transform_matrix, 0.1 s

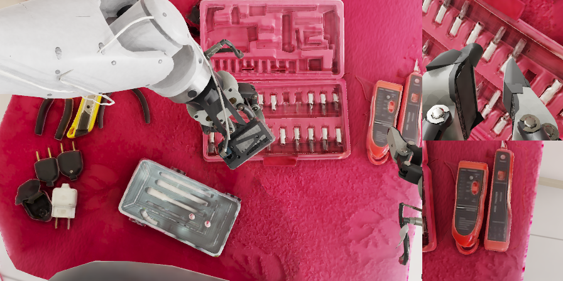R 450 -230 163, 80 15 -59, 18 -98 0, 121. L 405 9 72, -9 -64 -76, -71 58 -40, 13. Camera 197 8 956, 19 6 -98, 29 -96 0
right matrix: 0.577 0.179 0.797 0.450 0.105 -0.984 0.146 -0.230 0.810 -0.001 -0.586 0.163; gripper: 0.121
left matrix: -0.693 -0.714 -0.094 0.405 -0.507 0.577 -0.640 0.009 0.512 -0.396 -0.762 0.072; gripper: 0.013

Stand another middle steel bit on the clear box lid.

left matrix: -0.781 -0.624 -0.039 0.428 -0.506 0.667 -0.546 -0.003 0.367 -0.407 -0.837 0.061
